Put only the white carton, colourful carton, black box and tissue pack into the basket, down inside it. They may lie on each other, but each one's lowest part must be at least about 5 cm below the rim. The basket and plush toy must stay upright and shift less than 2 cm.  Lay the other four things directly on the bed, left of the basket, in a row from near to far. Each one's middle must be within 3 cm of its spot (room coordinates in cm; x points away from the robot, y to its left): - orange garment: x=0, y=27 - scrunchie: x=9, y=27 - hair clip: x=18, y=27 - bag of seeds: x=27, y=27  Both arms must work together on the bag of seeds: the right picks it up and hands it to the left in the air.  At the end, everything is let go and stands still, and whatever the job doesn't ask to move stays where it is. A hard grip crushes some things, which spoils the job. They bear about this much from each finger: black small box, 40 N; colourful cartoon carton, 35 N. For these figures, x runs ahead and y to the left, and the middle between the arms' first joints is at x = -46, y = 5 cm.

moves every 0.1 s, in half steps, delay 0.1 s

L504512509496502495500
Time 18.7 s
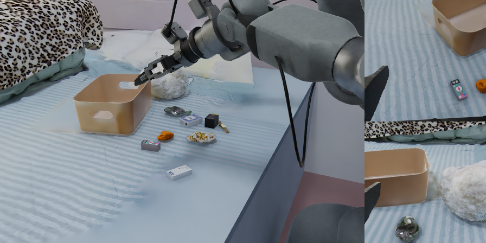C523 R519564565407525528529500596101e675543513 L477565473434557549559500581100e569533356

L508526521492502490500
L513548543486504484493e414520529
L520564559483508478493e351496528
L522578570475514475489
L521586576472514473493
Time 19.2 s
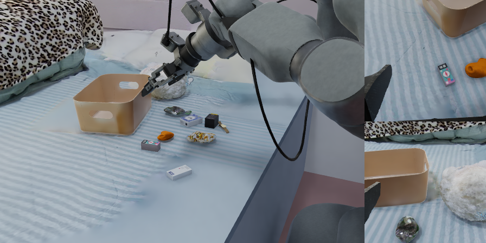C523 R519564565407525528529500596101e675543513 L482577482445572543561499579094e551535363

L519586580472512473490e330484599
L516586581470512472493e348482615
L513580574473512476491
L508574566476510478494
L508558545482506484500e432476583
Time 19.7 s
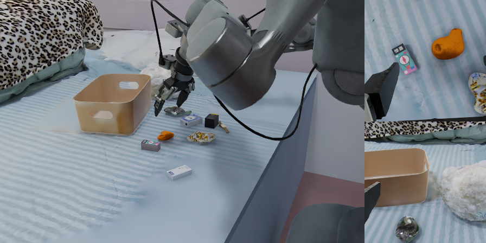C523 R519564565407525528529500596101e675543513 L489599501471591528569499572081e516533386

L498538529486504492500e449474560
L497520512493502496500
L497506505
hold
hold
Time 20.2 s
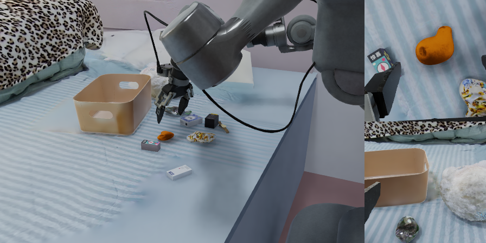C523 R519564565407525528529500596101e675543513 L490605506478595522571500570079e507530398

hold
L496516502
L492532505
L489556507e485488517
L488570511498502499500e481486523
L482560506
L487548506
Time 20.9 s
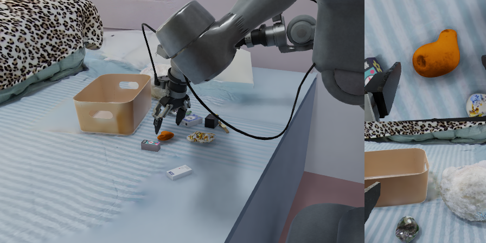C523 R519564565407525528529500596101e675543513 L487616509478595523572500570079e505528401

L493528503e481480516
L499516502e473468514
L494504499499502502460
L497502498499500502460
L499502497500500500460
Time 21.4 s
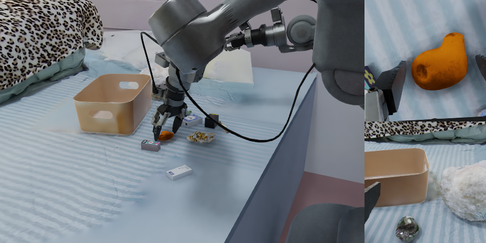C523 R519564565407525528529500596101e675543513 L486621510478595522572500570061e502525404

L501502498500500500460
L501502498500500500460
L501502498500500500460
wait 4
L501484498
L499468497
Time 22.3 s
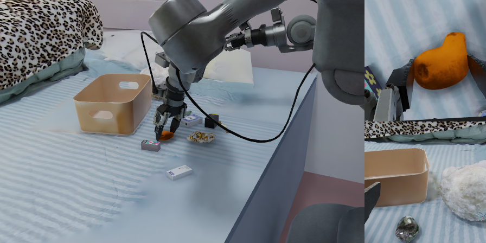C523 R519564565407525528529500596101e675543513 L486621509478595522572500570052e501524403

L486440484e473448483
L474422470e468428468
L448434432
L442456408
L434482386
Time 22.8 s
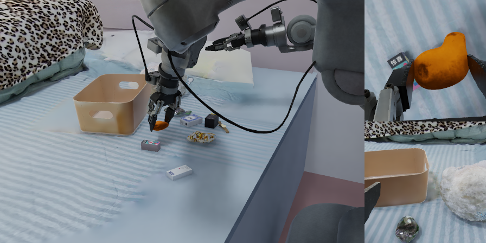C523 R519564565407525528529500596101e675543513 L481609499479595523572499570052e499513394

L434492386e517432416
L441516395e514442436
L442534403
L465550438
L479554466
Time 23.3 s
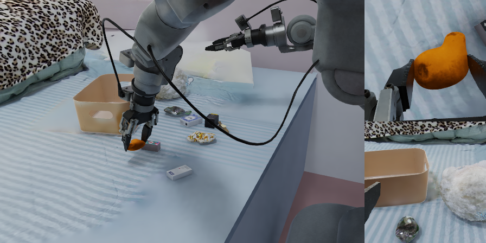C523 R519564565407525528529500596101e675543513 L467612473478595523572500569052e503501376

L495544492e487498518
L498532499e482492522
L496512502
L496500502
L497496505
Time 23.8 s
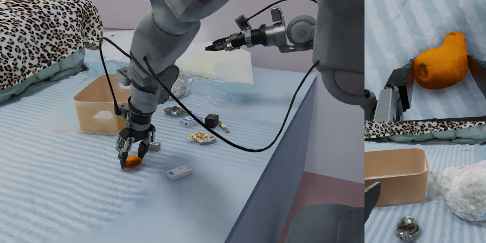C523 R519564565407525528529500596101e675543513 L465621470478595522572500570052e502501377

L497496505
L497496505
L497496505
L498498503
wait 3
L499498502500500500521
L499498502500500500521
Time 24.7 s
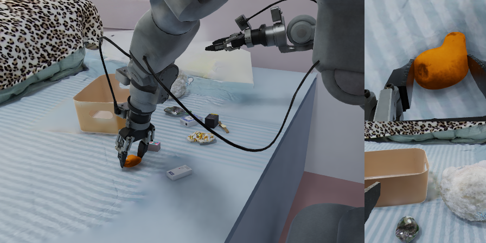C523 R519564565407525528529500596101e675543513 L465620470478595522572500570053e502500378

L500498500500500500518
L500498500500500500506e489482510
L504484498e489472503
L506468494
L524446499500496500500
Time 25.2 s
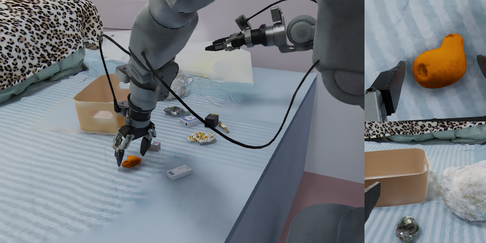C523 R519564565407525528529500596101e675543513 L465618471478595522572500570071e500498378

L542428505500494500500
L576434540503492499500
L597450560502488501500e482502529
L617474580501488498500e471526558
L622490585501488498500
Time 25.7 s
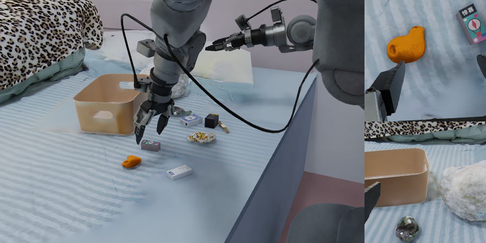C523 R519564565407525528529500596101e675543513 L479605477475595519564502577071e500496379

L623500583502488497500
L624502581500488496500
L611502576499488497500
L606502573501488498500e497566604
L577502550501492498500e501544578
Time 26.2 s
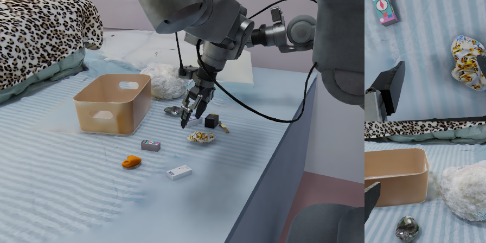C523 R519564565407525528529500596101e675543513 L507604497473595516554501584071e494509402

L556504535499496497500
L523504512
L512504500
L500504493
L500502496
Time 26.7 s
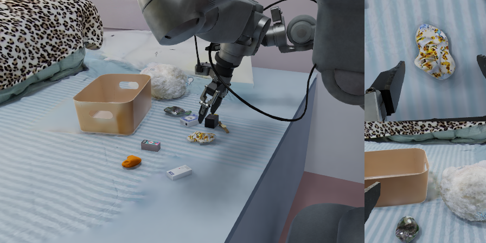C523 R519564565407525528529500596101e675543513 L516604504473595516552500586071e495516413

L500502496
L500504493
L500502496
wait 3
L494518501
L491534504
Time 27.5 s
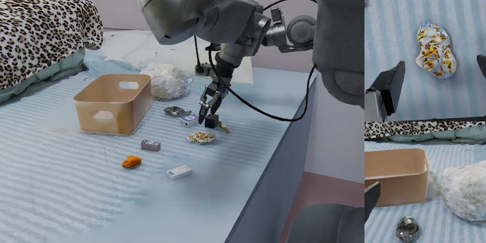C523 R519564565407525528529500596101e675543513 L516604503473595515551500586071e495516413

L485556505
L483572508e503510514
L482566506e502508515
L483550504
L491528504
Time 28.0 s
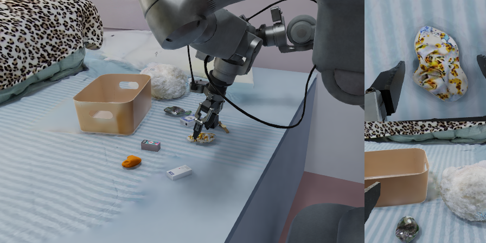C523 R519564565407525528529500596101e675543513 L512618505473595515551500586071e495518415

L498516499
L502506501500500500460
L502504501500500500460
L502502501500500500460
L502502501500500500460
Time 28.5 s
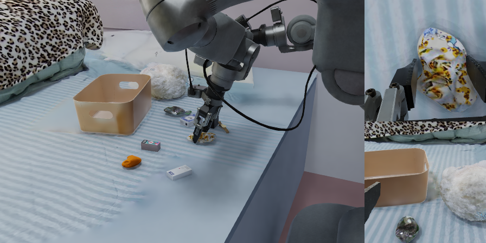C523 R519564565407525528529500596101e675543513 L511620505473595515551501586046e496519416

L502502501500500500460
L502502501500500500460
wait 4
L502484501
L500468500
L479442496
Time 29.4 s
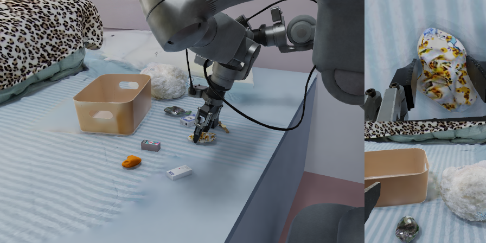C523 R519564565407525528529500596101e675543513 L512619505473595515551501586046e496518415

L454428488
L413438477
L386454467
L368474455
L363486455
